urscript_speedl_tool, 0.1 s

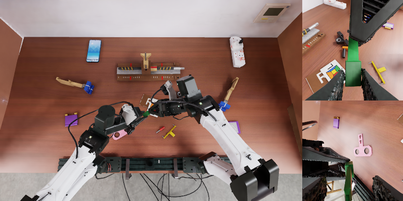R 16 691 186, -80 60 1, 59 77 26, 50. L -32 714 169, 83 40 38, 44 -5 -90, 18. Camera 903, 0 95 31, 100 0 0

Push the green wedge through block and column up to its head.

speedl(in_tool([0.000, 0.000, 0.000, 0.00, 0.00, 0.00]), a=5) # right
rq_move(124) # right
speedl(in_tool([0.000, 0.000, 0.000, 0.00, 0.00, 0.00]), a=5) # left
rq_move(255) # left
